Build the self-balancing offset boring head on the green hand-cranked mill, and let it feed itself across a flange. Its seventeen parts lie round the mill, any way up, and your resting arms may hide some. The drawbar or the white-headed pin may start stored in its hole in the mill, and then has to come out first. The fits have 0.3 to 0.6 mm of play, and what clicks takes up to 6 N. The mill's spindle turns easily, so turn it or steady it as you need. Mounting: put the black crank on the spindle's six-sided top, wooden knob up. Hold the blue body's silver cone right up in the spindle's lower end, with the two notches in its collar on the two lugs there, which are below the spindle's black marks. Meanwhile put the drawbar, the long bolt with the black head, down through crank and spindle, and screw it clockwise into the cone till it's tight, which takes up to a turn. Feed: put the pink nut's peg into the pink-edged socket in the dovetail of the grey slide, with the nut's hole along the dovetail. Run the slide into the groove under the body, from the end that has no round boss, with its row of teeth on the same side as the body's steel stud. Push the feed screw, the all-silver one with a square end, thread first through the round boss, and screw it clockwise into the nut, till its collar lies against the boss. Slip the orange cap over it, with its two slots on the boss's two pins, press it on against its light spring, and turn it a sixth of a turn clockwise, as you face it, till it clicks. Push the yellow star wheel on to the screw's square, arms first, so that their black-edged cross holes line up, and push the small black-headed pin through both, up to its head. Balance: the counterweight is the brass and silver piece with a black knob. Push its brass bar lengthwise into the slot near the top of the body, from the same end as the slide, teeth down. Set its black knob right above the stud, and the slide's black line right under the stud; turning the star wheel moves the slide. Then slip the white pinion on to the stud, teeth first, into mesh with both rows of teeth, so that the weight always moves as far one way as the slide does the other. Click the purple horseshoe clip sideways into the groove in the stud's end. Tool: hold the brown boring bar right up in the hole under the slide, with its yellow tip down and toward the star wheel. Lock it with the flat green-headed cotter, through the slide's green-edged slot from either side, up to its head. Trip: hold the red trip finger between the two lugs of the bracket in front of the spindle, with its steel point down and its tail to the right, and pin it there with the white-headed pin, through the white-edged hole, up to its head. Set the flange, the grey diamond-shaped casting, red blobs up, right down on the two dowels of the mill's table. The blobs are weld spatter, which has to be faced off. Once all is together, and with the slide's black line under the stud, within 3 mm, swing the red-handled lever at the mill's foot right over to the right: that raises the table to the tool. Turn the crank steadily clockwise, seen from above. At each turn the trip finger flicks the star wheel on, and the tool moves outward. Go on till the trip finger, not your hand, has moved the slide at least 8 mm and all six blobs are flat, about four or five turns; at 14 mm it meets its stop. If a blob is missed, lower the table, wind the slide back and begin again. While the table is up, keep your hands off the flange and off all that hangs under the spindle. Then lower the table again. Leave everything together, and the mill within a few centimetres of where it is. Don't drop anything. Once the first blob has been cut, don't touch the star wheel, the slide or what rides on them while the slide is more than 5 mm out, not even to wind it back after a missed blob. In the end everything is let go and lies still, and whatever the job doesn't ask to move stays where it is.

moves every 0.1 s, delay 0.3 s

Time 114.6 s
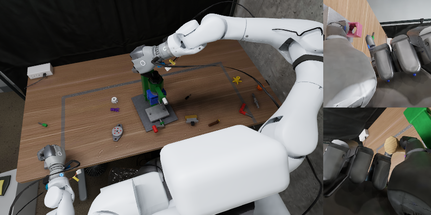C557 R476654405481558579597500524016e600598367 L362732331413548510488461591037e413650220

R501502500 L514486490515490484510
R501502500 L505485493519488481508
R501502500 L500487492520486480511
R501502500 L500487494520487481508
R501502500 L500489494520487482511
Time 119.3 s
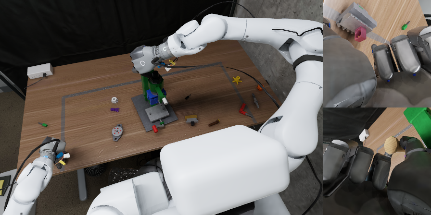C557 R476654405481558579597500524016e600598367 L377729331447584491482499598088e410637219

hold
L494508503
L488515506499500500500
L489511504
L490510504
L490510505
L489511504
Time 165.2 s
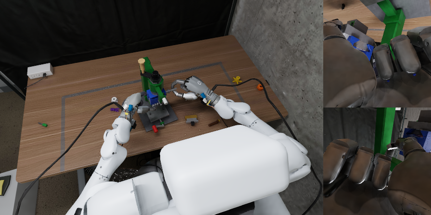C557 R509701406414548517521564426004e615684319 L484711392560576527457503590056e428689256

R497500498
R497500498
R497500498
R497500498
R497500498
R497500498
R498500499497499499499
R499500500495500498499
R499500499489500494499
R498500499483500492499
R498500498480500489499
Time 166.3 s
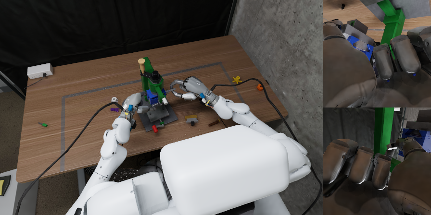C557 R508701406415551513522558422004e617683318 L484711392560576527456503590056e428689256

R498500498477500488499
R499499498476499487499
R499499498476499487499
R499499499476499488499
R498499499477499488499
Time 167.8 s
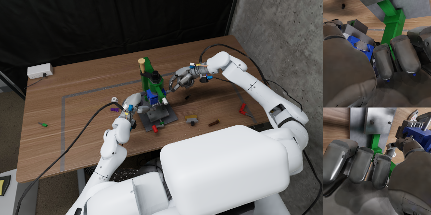C557 R508701406452556432520432430004e611664348 L484711392560576527457503590056e428689256

R497499500474499487499e462463537
R498500500474499488499e460456535
R499500501477499488499
R499500501480499489499
R500500501486499491499
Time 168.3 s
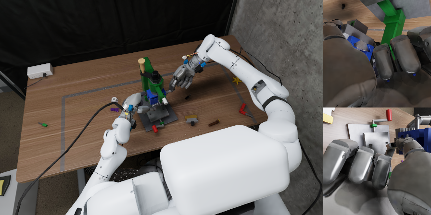C557 R507701406461528412504405468004e594651366 L484711392560576527457503590056e428689256

R501500501491499493499
R501500501497498495499
R501500500500498497499
hold
hold
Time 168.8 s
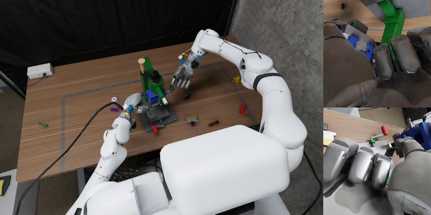C557 R507701406464512407493401490004e579634375 L484711392560576527456503590056e428689256

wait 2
R500500499500500500526
R500500499500500500526
R500500500500500500516
R501501502
R501501502
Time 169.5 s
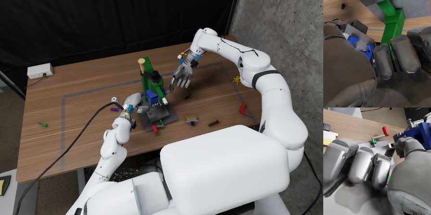C557 R507701405465512407493401490023e578632375 L484711392560576527457503590056e428689256

R501501501
R501501501
R501500502505501503500
R500500503511502506500
R501498501521502512500
R501497498529502517500
R503496494532502521500
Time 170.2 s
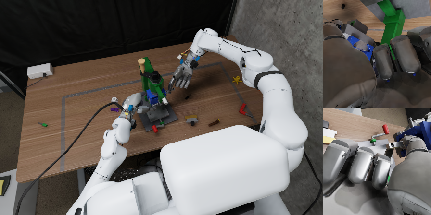C557 R507702407463518409496402483024e586632372 L484711392560576527457503590056e428689256

R503497492533501522500
R503500491533500521500
R503502491532500521500
R504503490531499521500
R505506491531499521500
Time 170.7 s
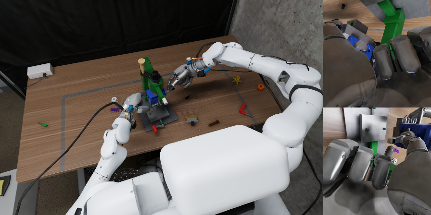C557 R506700408448551431524431431024e616636358 L484711392560576527457503590056e428689256

R504507493530499520500
R504509494529499519500
R505509497521499514500
R504507499513500510500
R503503503506501504500
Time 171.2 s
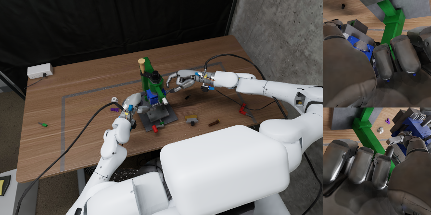C557 R506699406428559464541494409024e627643346 L484711392560576527457503590056e428689256

R501501502
R501499502501500500474e500504498
R500498502501500501474e500504498
hold
hold
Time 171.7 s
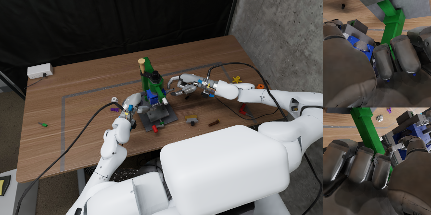C557 R507701406424557470542508410006e625649345 L484711392560576527457503590056e428689256

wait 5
R500500500496500498497
R499500500492500496497
R499500499485500493497
R499500499479500490497
R500499499476499488497
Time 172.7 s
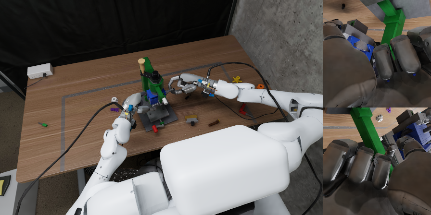C557 R507701406425557467542502409006e626648345 L484711392560576527457503590056e428689256

R500499499475499487497
R499499499476499487497
R499499499476499487497
R499499499475499488497
R499499500475499488497e481500520
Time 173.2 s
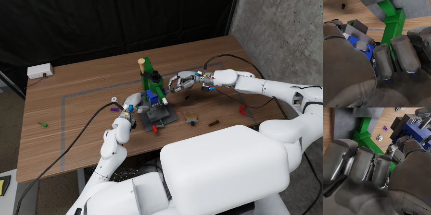C557 R507701406435550443538456418006e625643349 L484711392560575527457503590056e428689256

R499499500475499487497e476502522
R498499500474500488497
R498499500474500488497
R498499500474499488497
R498499500474500488497
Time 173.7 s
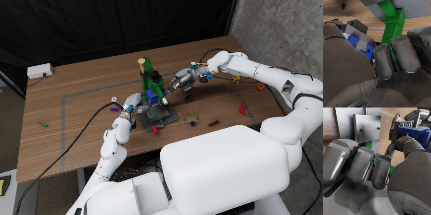C557 R507701405445533423524418448006e615641358 L484711392560575527457503590056e428689256

R498499500475500488497
R498499500481500491497
R498499500487500494497
R499499500494500497497
hold
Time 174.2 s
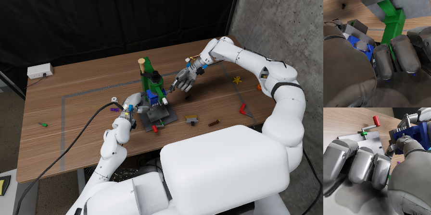C557 R507701405449509414506401486006e598639369 L484711392560575527457503590056e428689256

hold
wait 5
R499500500500500500524
R499500500500500500524
R500500500500500500516
hold
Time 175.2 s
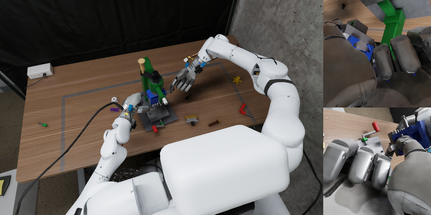C557 R506701405449505414504400491009e592638371 L484711392560576527457503590056e428689256

hold
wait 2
R500501501505500502500
R501501501511500505500
R501500499521500510500
R501500497528499514500
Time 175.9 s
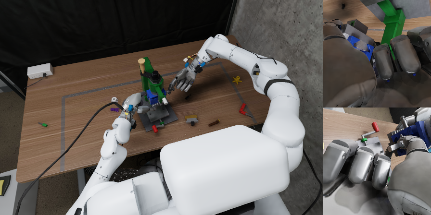C557 R506701406449507414504401489025e596638369 L484711392560576527457503590056e428689256

R502499494532499516500
R502501492533499516500
R503502491533499516500
R503503490533499516500
R503504490532499515500
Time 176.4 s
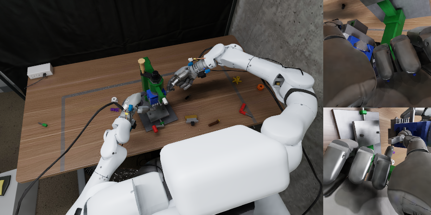C557 R506700408443536426525422442025e614641359 L484711392560576527457503590056e428689256

R503505490532499515500e516519473
R502505492531499516500e509524478
R502506493530500516500
R503508496521500511500
R502507496512500507500
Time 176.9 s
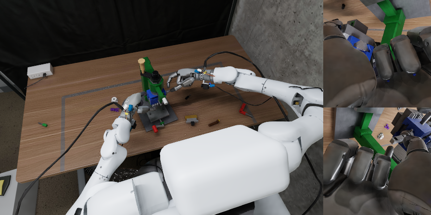C557 R507699407431557455541480411025e626646345 L484711392560576527457503590056e428689256

R501503500506501504500
hold
R500501499500500500474
R500500499500499500474
R500500499500499500495
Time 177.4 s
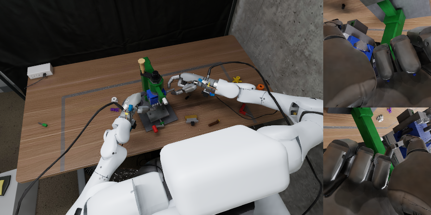C557 R508701406424557469541505409025e626653342 L484711392560576527457503590056e428689256

hold
hold
hold
hold
hold
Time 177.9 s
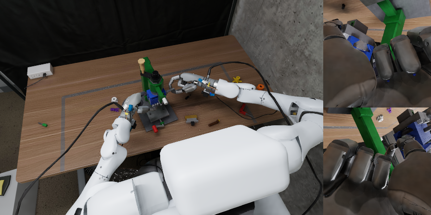C557 R508701406424557468542505409006e626652343 L484711392560576527457503590056e428689256

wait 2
R499500499496500498497
R499500500492500496497
R499500500485500493497
R499500500479500490497
R499499499477499488497
R499499499476499488497
R498499500476500488497
R498499500476500488497
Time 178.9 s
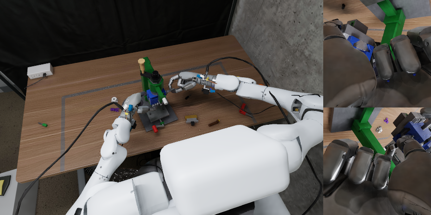C557 R508701406431554451540473413006e626648345 L484711392560576527457503590056e428689256

R498499500475499488497e483502518
R498499500475499488497e478504521
R497499500474500488497
R497500500474500488497
R497499500474500488497
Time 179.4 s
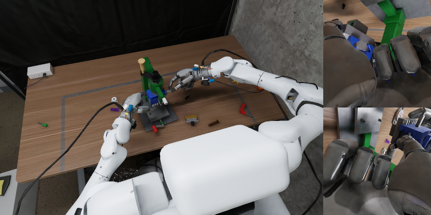C557 R508701406442541429530430435006e620645353 L484711392560575527457503590056e428689256

R497499500475500488497
R497500500475499488497
R497500500475500488497
R497500500481500491497
R497500500487500494497
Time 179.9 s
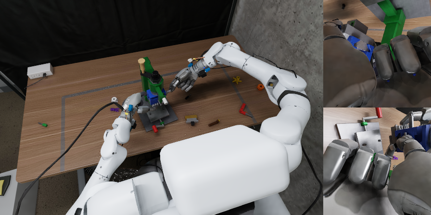C557 R508701406448517416513405473006e604644364 L484711392560575527457503590056e428689256

R498500500494500497497
hold
hold
hold
R499500500500500500524
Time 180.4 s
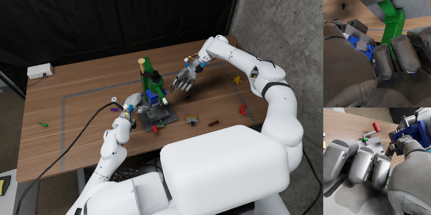C557 R507701406450505414504400492006e591641371 L484711392560575527457503590056e428689256

R499500500500500500524
R499500500500500500516
hold
hold
hold
hold
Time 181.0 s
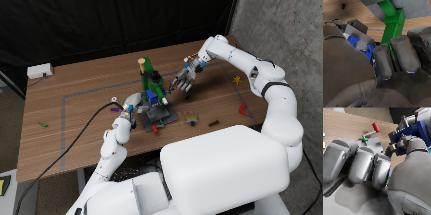C557 R507701406450505414504400492025e593642370 L484711392560576527457503590056e428689256

R500500500505500502500
R501500501510500505500
R502499499520500510500
R502500498528500513500
R503500494532499515500
R502500492533499516500
R502502491533499516500
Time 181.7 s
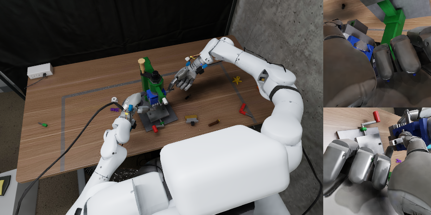C557 R507701408447522418515407466025e604643364 L484711392560576527457503590056e428689256

R502504490533499515500
R502504490532500515500
R503505490531499515500
R503506491531499515500e511520475
R503506492530500515500e504526480
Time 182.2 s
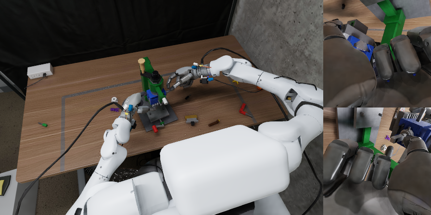C557 R506699408437551442536452420025e623648348 L484711392560576527457503590056e428689256

R503506495521501512500
R502506495512500508500
R501504499506500503500
hold
R501500500500500500474
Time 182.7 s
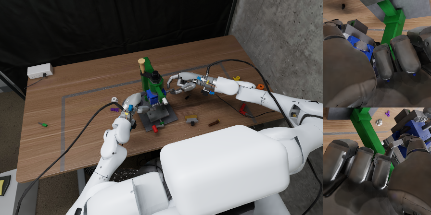C557 R507700406425557466542501409025e627655340 L484711392560576527457503590056e428689256

R501500500500500500474
R501500500500500500495
hold
hold
hold
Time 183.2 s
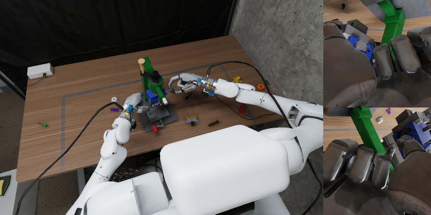C557 R507701406425557467541503409006e626656340 L484711392560576527457503590056e428689256

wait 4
R500500500495500498498
R499500500489500495498
R498500499483500492498
R498499499480499490498
R498499499478499489498
R498499499478499488498
R498499499478499489498
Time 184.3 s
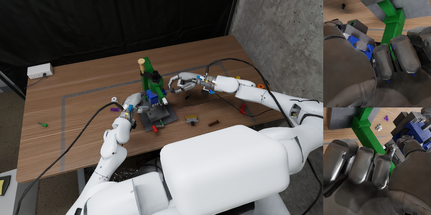C557 R507701406430554454540478411006e626653342 L484711392560575527457503590056e428689256

R498499500478499489498e487502515
R498499500478499489498e482504518
R498499500477500489498
R498499500481500491498
R498499500485500493498
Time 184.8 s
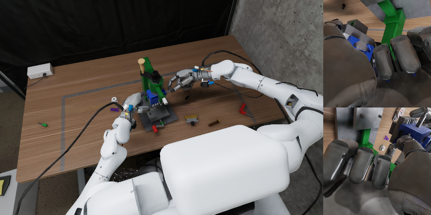C557 R507701406441542432531434432006e621650349 L484711392560575526457503590056e428689256

R498499500492500497498
R498499500
R498500499
R498500499
R498500499
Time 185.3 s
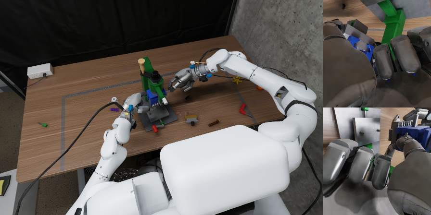C557 R507701406444534425525421445006e616650354 L484711392560575526457503590056e428689256

R498500499
R498500499
hold
R499500500
hold
R499500500500500500526
R499500500500500500526
R499500500500500500517
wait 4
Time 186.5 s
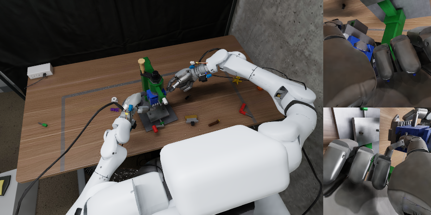C557 R506701406444534425526421445026e616650354 L484711392560575527457503590056e428689256

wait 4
R512500505 L500500500
R523500510 L501499500
R538504517501503497500
R546506519503505494500
R557510519505509489507
R564513518507512485507
R567515517507513483508
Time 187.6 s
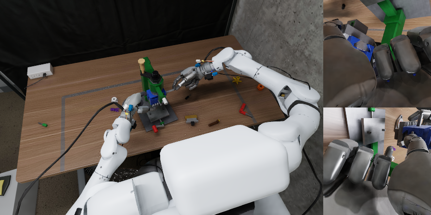C557 R518702411443537427522421443027e620647352 L484711392560576527457503590056e428689256

R566515515507512483505e522485475
R565516514507512483508e519487476
R564516514507512484506
R565517514507512483508
R566516514507513483505
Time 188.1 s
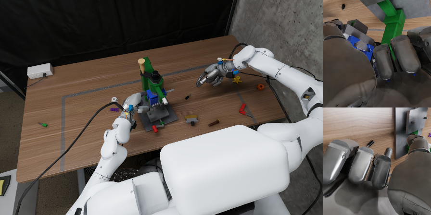C557 R551709421443562446486428432039e631638342 L484711392560576527457503590056e428689256

R565516513507513483507
R565517513507512483506
R563519512506512484508
R564520512506513484506
R565519513507513483505
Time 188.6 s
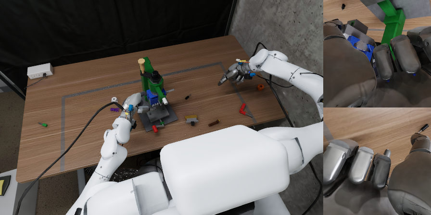C557 R583716430455583468452447430049e636634334 L484711392560576527457503590056e428689256

R565518514506513483500
R564519514506513484500
R562519514506513485500e495531499
R561518514507513485500e493536500
R557521511506513487500
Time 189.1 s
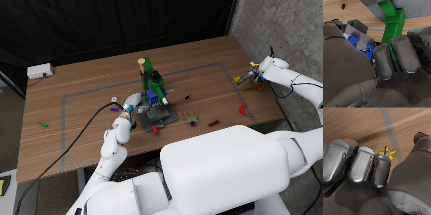C557 R616725438477597488425474440056e636639332 L484711392560576527457503590056e428689256

R545517508504510489500
R532512507503507492500
R515505505502503496500
R505502501
hold
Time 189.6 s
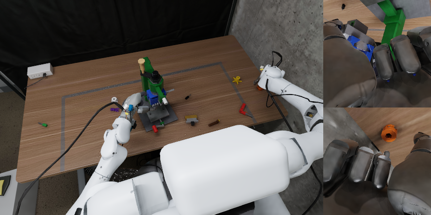C557 R642731444499600500412499453056e633650333 L484711392560576527457503590056e428689256

hold
R504509501500501500500
R509517502500502500500
R509522501
R508519501500502500500
R506515501
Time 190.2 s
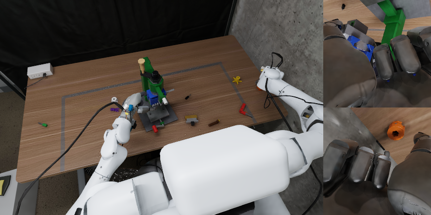C557 R645735445500600501411501455056e631653334 L484711392560576527457503590056e428689256

R503509501
R502507500
R501507501e496509498
R501509500e496510498
R499508498
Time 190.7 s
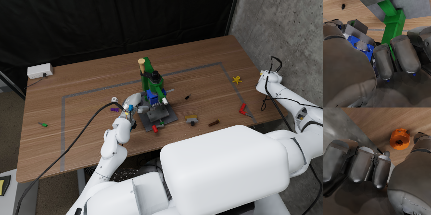C557 R648741446501600501410501456056e629658335 L484711392560576527457503590056e428689256

R501507498
R501506500
R500508500
R500506500
R500503500
